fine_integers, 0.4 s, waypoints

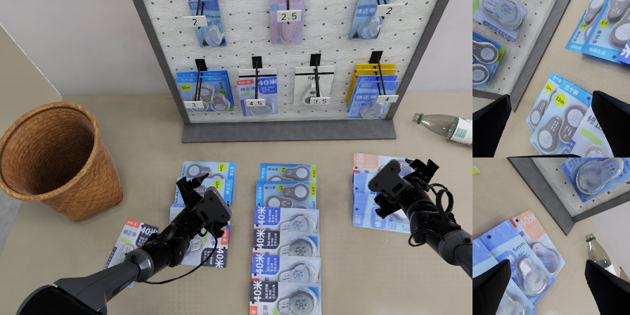R 399 -270 121, 77 2 -64, 51 -62 60, 83. L 342 166 126, 80 -27 -54, -59 -52 -61, 89. Camera 4 -2 927, 48 13 -87, 8 -99 -11
39878,-27050,12113,23007,11308,10889,8305,34228,16648,12556,-21606,13885,-13588,8852

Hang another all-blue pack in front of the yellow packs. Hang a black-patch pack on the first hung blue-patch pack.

33635,-29434,11099,21550,16741,5991,8348,23987,22266,11306,-18569,18697,-9269,8906
